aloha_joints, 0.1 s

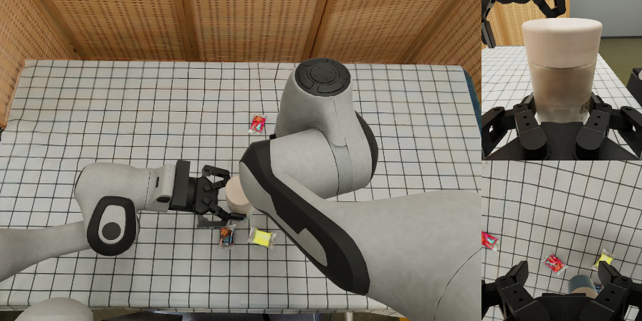R joints 11 -8 11 -145 2 137 49, 415 -84 187, 0 0 -100, -96 -28 0, 85. L joints -87 -84 118 -161 41 162 34, 343 13 140, 3 -95 -31, -100 -3 0, 60. Camera 157 -1 863, 36 3 -93, 7 -100 0
[-1.511, -1.472, 2.060, -2.818, 0.716, 2.824, 0.597, 0.71, 0.193, -0.145, 0.189, -2.533, 0.041, 2.393, 0.857, 1.00]

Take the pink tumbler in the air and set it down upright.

[-1.421, -1.474, 2.067, -2.843, 0.713, 2.761, 0.628, 0.24, 0.193, -0.045, 0.180, -2.473, 0.012, 2.426, 0.778, 1.00]
